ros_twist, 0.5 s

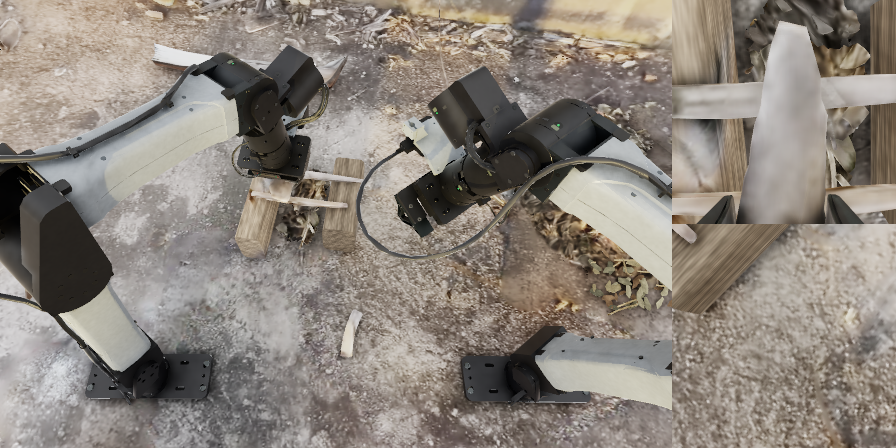R 231 -138 199, 32 24 -92, 60 -80 0, 97. L 311 90 149, 23 -4 -97, -19 -98 0, 34. Camera -80 -6 711, 46 1 -89, 1 -100 -1

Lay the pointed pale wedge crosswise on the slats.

right_twist: {linear: {x: 0.000, y: 0.000, z: -0.001}, angular: {x: 0.00, y: 0.00, z: 0.00}}
right_gripper: {position: 0.098}
left_twist: {linear: {x: 0.005, y: 0.002, z: -0.048}, angular: {x: 0.00, y: 0.00, z: 0.00}}
left_gripper: {position: 0.029}
